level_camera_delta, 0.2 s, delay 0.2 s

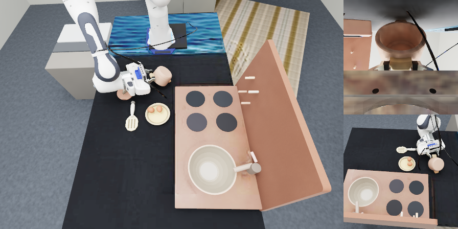R -131 679 586, 93 16 34, -34 0 94, 36. Camera 770, -3 89 46, 100 4 0

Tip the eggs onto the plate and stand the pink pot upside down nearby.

R470536483485500541495
